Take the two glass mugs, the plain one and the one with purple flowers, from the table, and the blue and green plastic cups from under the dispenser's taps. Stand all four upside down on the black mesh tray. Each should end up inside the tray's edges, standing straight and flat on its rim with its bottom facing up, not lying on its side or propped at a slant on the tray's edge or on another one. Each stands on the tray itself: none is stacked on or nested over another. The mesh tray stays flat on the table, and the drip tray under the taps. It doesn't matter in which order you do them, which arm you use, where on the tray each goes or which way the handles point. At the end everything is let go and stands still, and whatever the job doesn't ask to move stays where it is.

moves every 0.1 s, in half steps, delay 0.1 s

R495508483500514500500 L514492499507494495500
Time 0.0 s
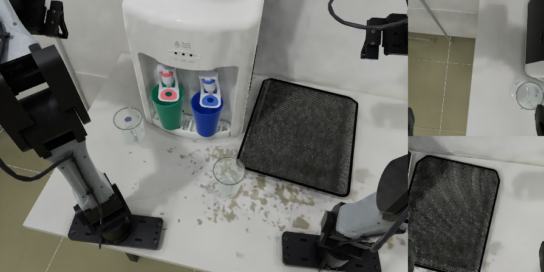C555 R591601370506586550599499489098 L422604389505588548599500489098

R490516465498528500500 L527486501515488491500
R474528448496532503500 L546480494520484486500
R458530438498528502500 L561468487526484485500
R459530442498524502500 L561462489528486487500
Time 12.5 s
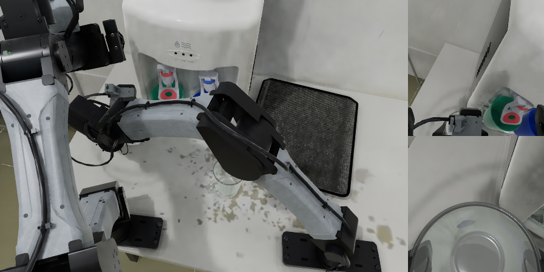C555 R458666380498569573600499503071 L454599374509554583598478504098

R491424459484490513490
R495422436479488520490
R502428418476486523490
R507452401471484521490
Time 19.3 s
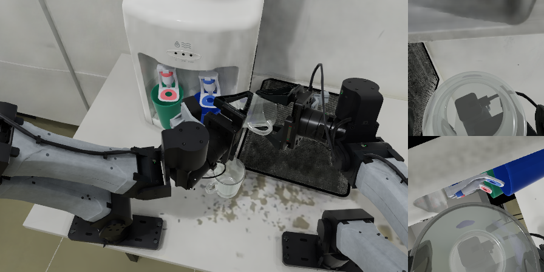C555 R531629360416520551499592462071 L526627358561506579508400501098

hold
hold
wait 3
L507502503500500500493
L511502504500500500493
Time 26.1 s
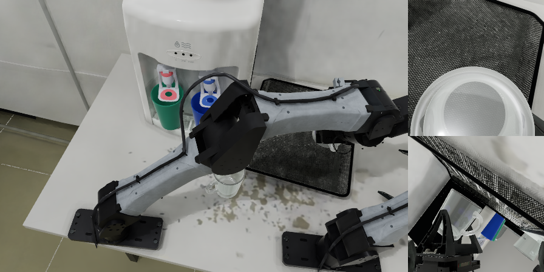C555 R607657340438537569460560431098 L580656369503577564600495501067

L480504500504498511490
L488496500503500506490
L494496499
L500496498
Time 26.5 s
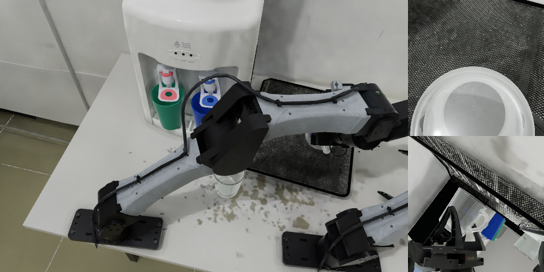C555 R607657340437537569460560431098 L577657370499576565600501501067

L502492500
L504490499
L504490499
L504490499
L504490499
L504490501
L502490502
L502492502
L506506501501500496490
L509522503
L504536501
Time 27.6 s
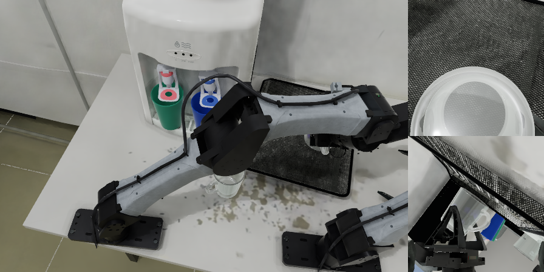C555 R607658340438537569460560431098 L577658369499576565600500501067

L502540500
L500538500
L504522501
L506516501
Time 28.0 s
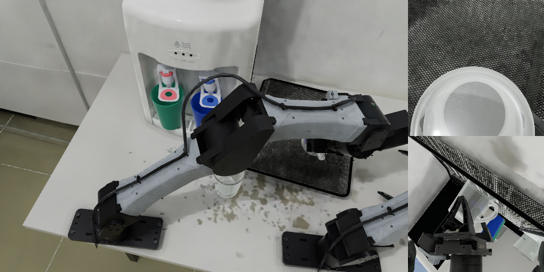C555 R607658340438538569460560431098 L577664369498576565600501501067

L504514501
L502516500
L498520500
L498518500
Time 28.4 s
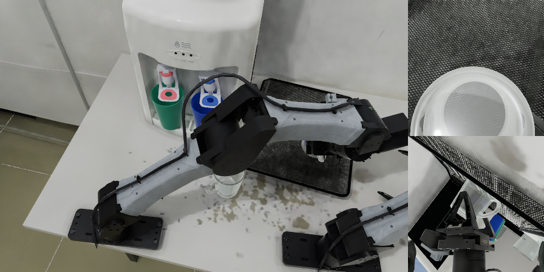C555 R607658340438538569460560431098 L577667369499576565600500501067

L498520500
L498512500
L498512498
L498512498
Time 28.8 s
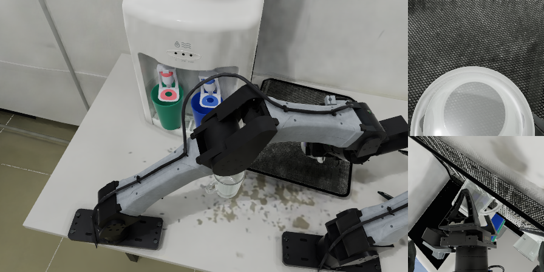C555 R607658340438538569460560431098 L577667370500574567600500501067

L497512496
L497512496
L497512496
L497512496
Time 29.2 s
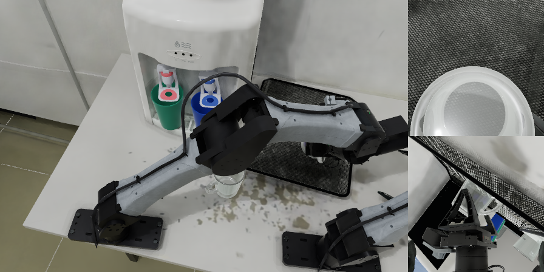C555 R607658340438538569460560431098 L577667370500574567600499501067

L497512496
L498512498
L497512496
L497512496
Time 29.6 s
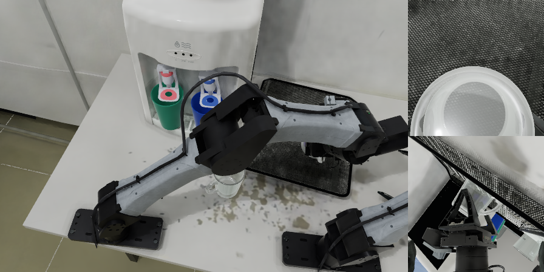C555 R607658340438538569460560431098 L577667370500574567600499501067

L497512496
L497512496
L498510498496500503533
L498510498496500503533
L498508498496500503521
L500504500
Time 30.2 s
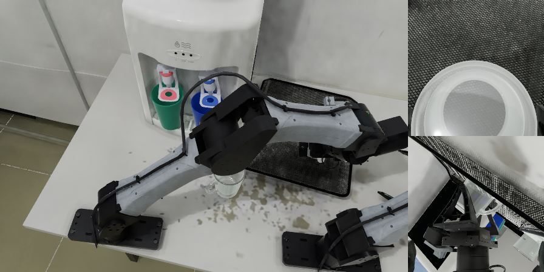C555 R607658340438538569460560431098 L577668369501576565600499501098

hold
hold
L495484493501498504500
L487466482501496506500
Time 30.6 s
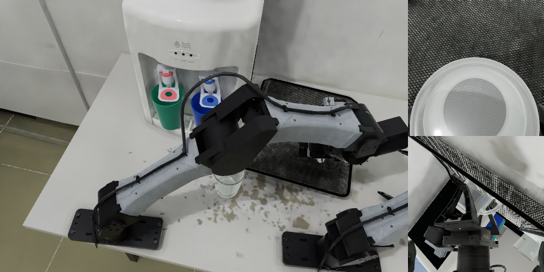C555 R607658340438538569460560431098 L577668369500576565600500501098

L493436461497500507500
L500414441493506505500
L494414434483514507500
L476430433474520513500
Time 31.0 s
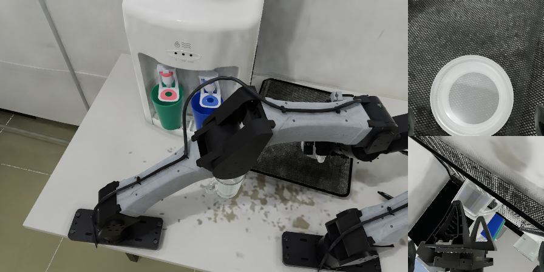C555 R607658340438538569460560431098 L579657363502577563600499498098

L450462448465524520500
L441464456459528520500
L438458460458532514500
L435460465457532510500
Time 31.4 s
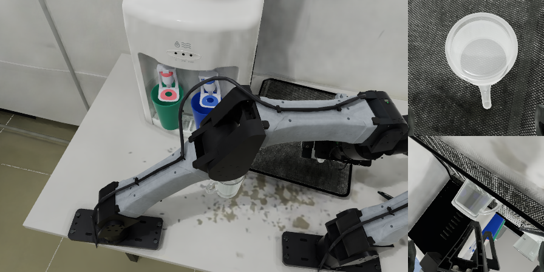C555 R607658340438538569460560431098 L572657355498588548598510486098

L433468465457534510500
L436474461457536508500
L436478459457538508500
L432478459457538508500
